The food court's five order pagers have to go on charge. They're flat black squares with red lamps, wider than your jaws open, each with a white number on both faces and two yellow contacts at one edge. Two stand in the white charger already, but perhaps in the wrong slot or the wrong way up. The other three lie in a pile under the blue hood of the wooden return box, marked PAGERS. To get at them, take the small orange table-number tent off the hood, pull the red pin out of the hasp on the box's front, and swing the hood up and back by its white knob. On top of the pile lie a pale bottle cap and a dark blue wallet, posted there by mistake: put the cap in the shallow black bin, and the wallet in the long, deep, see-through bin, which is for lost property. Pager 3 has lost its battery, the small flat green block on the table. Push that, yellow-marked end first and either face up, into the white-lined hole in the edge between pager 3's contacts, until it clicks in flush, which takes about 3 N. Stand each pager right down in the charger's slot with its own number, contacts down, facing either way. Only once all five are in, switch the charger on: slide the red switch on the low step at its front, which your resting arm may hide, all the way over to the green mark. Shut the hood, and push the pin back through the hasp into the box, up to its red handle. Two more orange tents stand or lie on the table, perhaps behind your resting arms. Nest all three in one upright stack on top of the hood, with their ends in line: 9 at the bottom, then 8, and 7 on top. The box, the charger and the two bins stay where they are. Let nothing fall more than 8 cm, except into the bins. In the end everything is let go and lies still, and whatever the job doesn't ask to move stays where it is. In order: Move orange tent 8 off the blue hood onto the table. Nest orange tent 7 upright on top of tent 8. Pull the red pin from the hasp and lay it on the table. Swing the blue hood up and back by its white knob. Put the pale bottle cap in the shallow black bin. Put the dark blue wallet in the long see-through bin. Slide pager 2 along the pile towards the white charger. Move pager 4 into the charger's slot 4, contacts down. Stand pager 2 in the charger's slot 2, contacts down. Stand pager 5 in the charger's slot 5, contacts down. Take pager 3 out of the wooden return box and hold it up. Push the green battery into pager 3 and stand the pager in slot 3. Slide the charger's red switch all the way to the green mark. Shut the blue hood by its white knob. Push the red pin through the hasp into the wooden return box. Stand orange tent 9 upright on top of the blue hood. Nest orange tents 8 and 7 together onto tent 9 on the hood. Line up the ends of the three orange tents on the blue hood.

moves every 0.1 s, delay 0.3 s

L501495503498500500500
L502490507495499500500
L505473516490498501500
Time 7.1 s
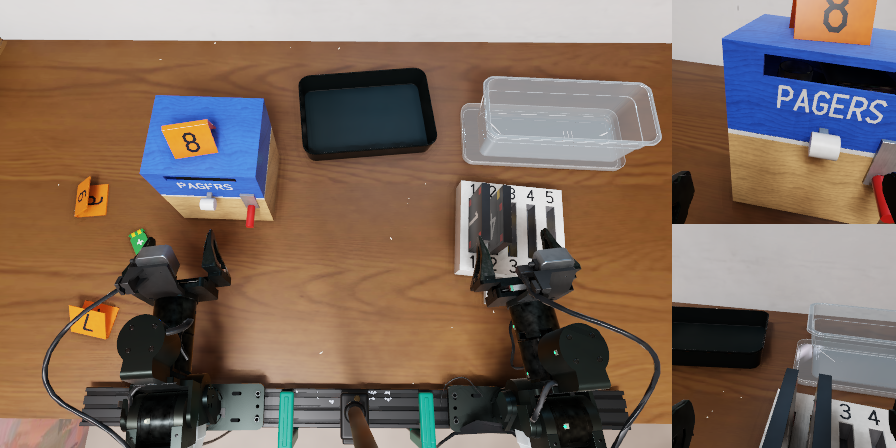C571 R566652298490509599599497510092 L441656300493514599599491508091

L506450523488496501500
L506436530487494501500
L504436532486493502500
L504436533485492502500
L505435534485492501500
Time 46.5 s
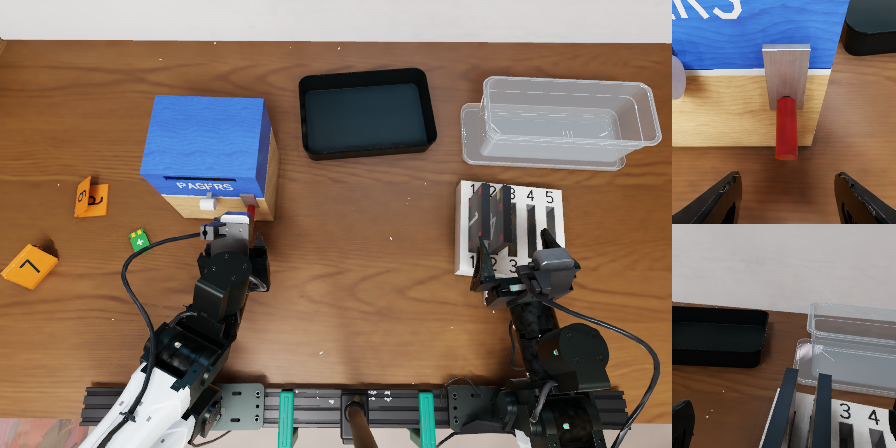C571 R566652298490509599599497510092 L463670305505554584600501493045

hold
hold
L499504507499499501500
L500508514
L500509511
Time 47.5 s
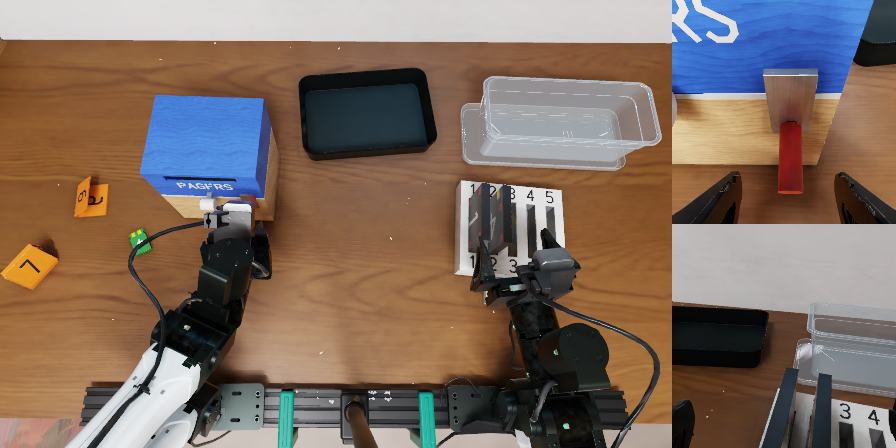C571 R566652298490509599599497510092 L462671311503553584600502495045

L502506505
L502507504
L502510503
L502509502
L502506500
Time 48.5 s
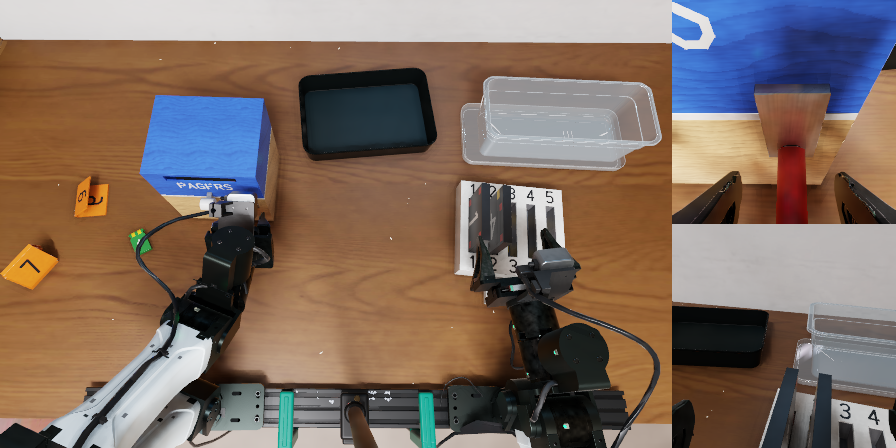C571 R566652298490509599599497510092 L463675315503553585600502495045

L501502499500500500491
L500501499500500500491
L500502498499500500482
L500502498499500500482
L500502498500500500482
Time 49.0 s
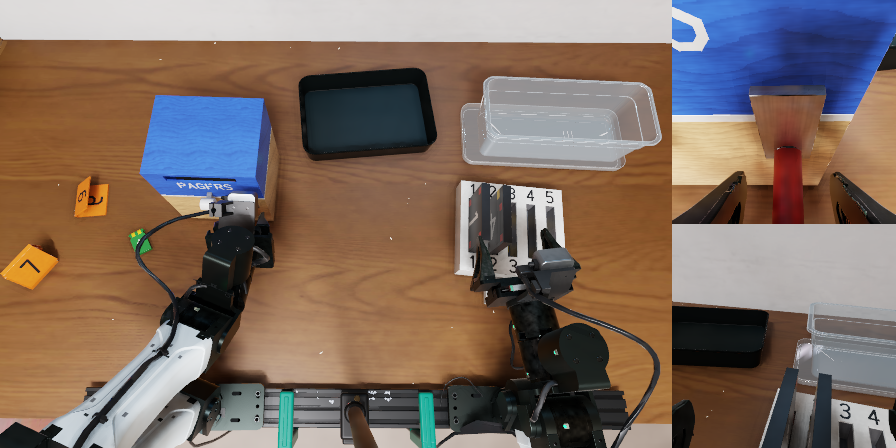C571 R566652298490509599599497510092 L463675315504553585600502494033

L500502498500500500485
L500502498499500500488
L500502498499500500490
L501502498499501500495
L501502498500500500495
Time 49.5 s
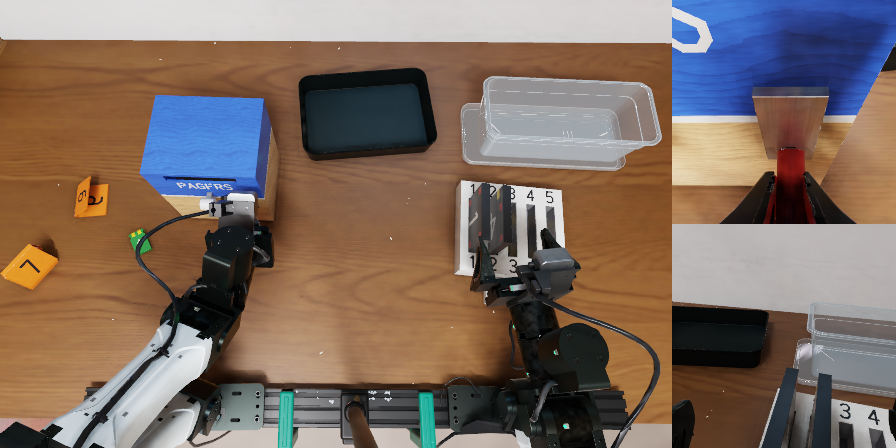C571 R566652298490509599599497510092 L463674315504553585600502494012

L500502499500500500495
L499502499
L499502499
L500502499
L500502499
L500502498
L500502499
L499502499
L499502499
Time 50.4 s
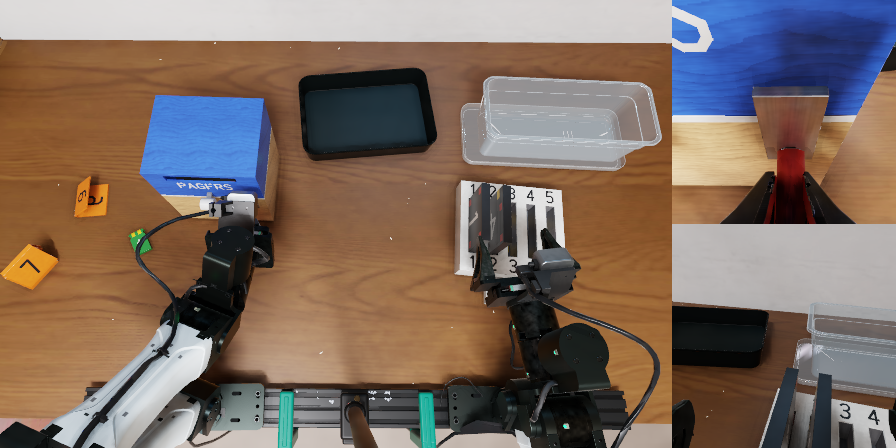C571 R566652298490509599599497510092 L463675315504553585600502494012

hold
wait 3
L500501497498500500490
L500501494
L500502488496499500490
L500503483495498501490
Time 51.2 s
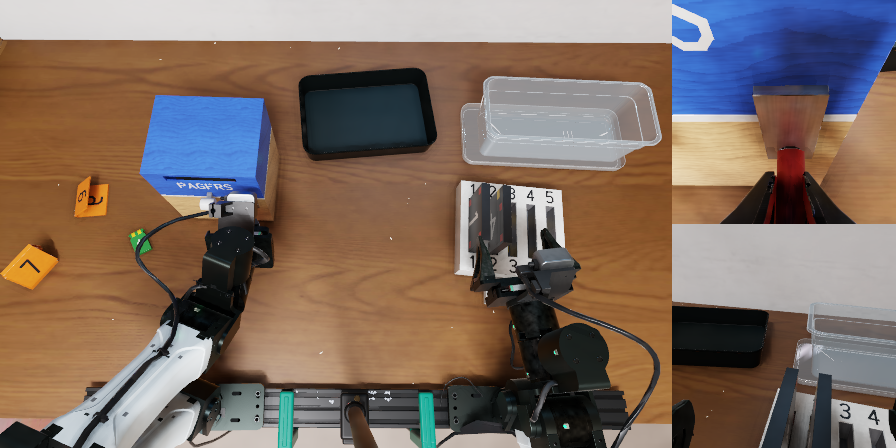C571 R566652298490509599599497510092 L463675315504553585600502494012

L500503487496498501490
L500503488496498500490
L500503487496498500490
L500502487496499500490
L500503488496499501490
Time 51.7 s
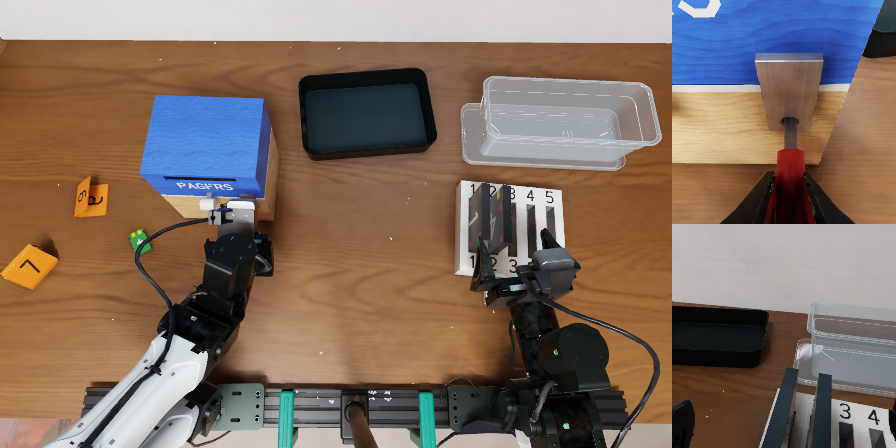C571 R566652298490509599599497510092 L463674311502556583600502496012

L499502492
L500497496
L499492497502497499490
L499494495501497500490
L498493497501497500490
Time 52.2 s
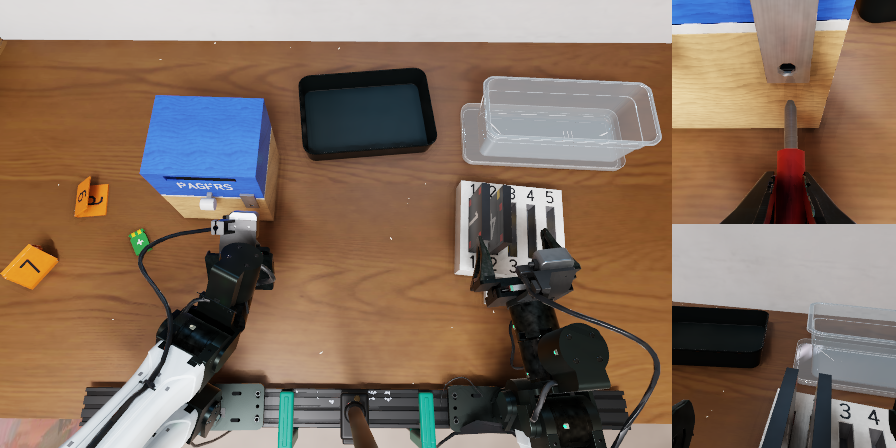C571 R566652298490509599599497510092 L463677306502562579600504495012

L498492500502497500490
L498492502503497500490
L499492504503498500490
L498492504503498500490
L499492504503498500490
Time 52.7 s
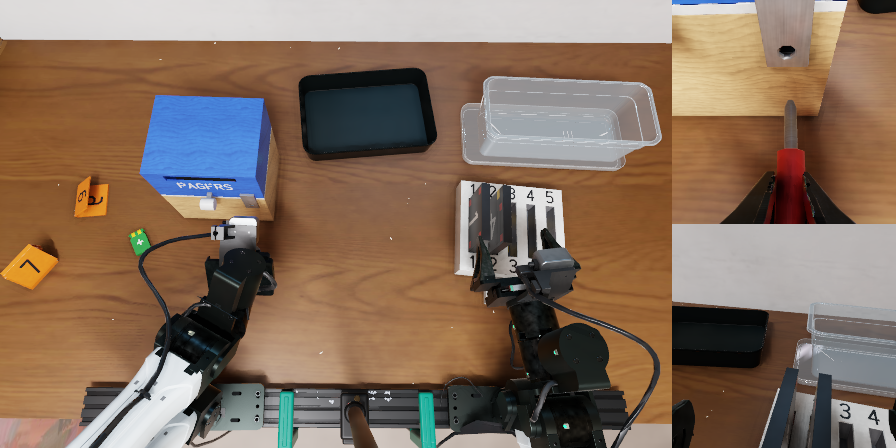C571 R566652298490509599599497510092 L463678303501563577600504496012

L499492503
L500493503
L500495503
L501496502
L502497502
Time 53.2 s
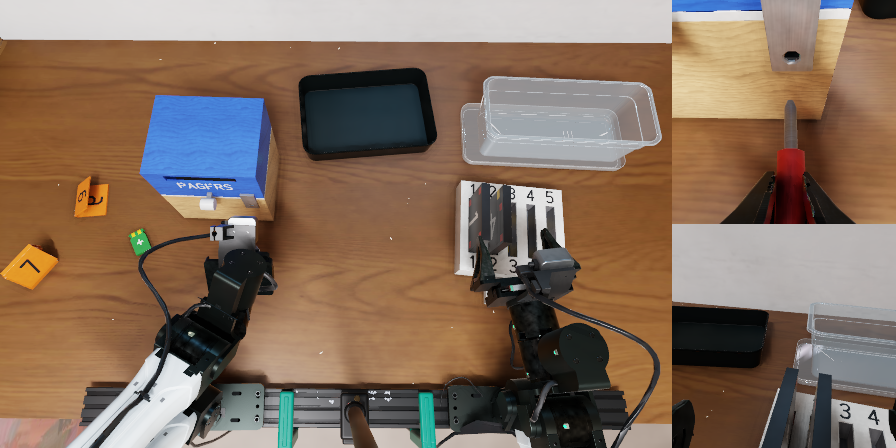C571 R566652298490509599599497510092 L462677303500562579600504497012

L501497502
L502497502
L501497502
L501497502
L501497502
L501498501
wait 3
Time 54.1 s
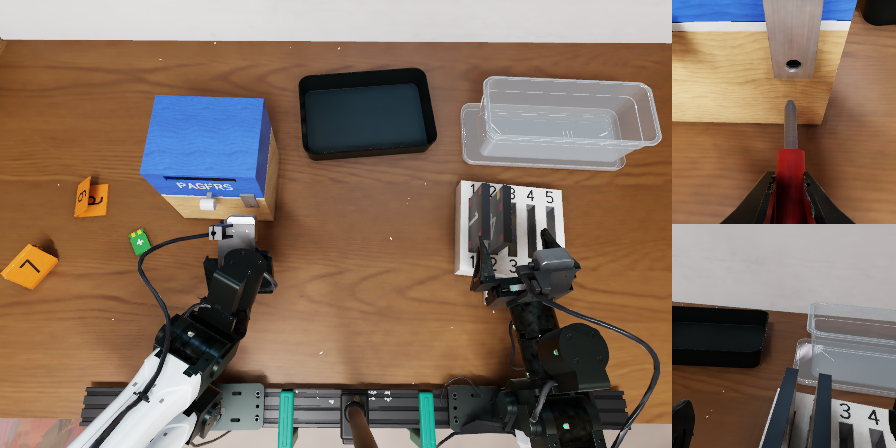C571 R566652298490509599599497510092 L462676304499561579600504498012

L507502500
L513505499
L524510498501501499490
L530513497
L527515495
L526516500501496499490
L528514506503495498490
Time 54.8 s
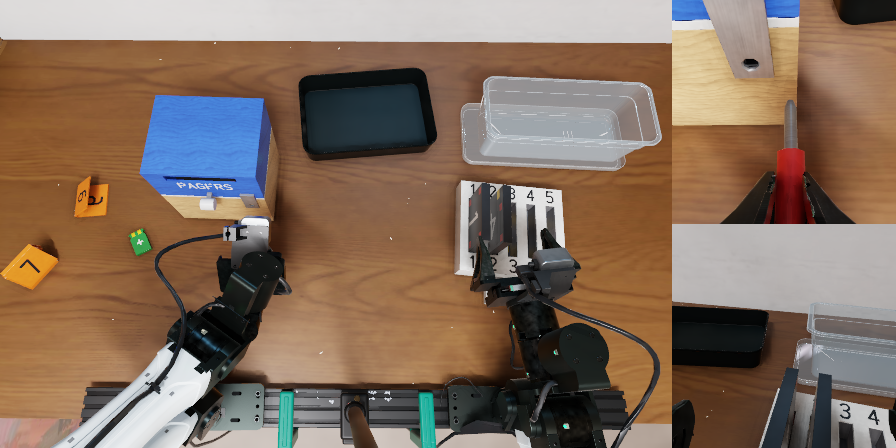C571 R566652298490509599599497510092 L471678303504561579600503492012

L526515507503496499490
L518517510502496500490
L510516512502496501490
L506516512501497501490
L504514509
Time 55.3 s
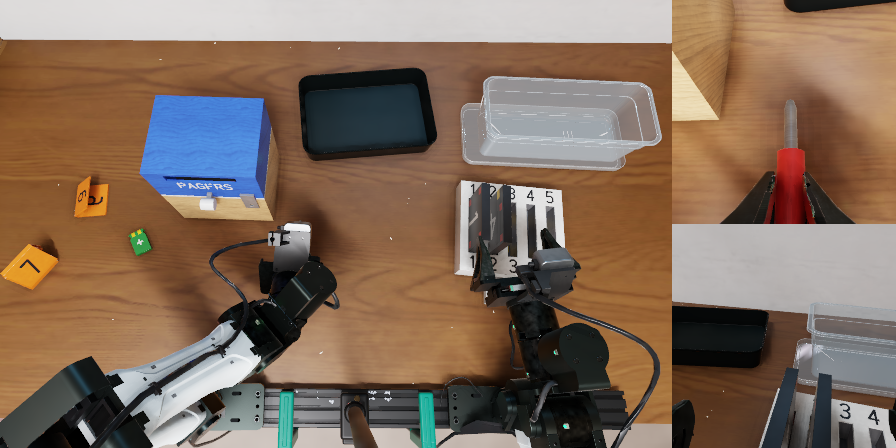C571 R566652298490509599599497510092 L485684305506559581600501492012

L502513507
L500510504
L498510502
L496511500
L495513499
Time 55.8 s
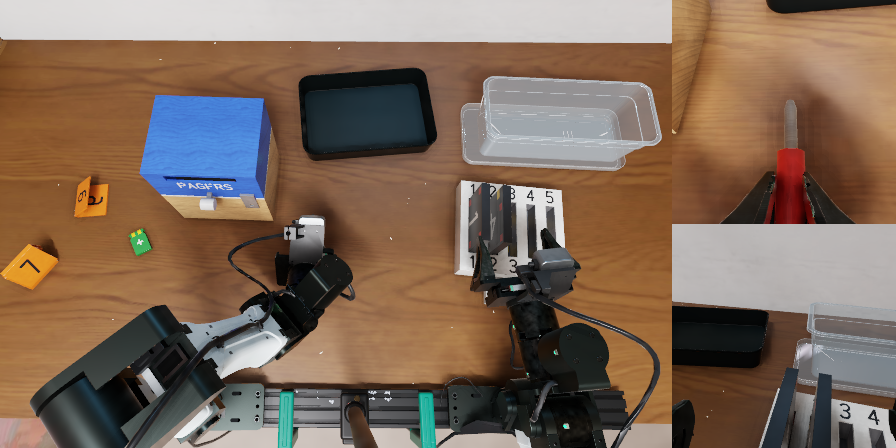C571 R566652298490509599599497510092 L489689309505557582600500493012

L494514499499499503490
L493515498498499503490
L492514497498499503490
L492511497498499503490
L491509497498499503490
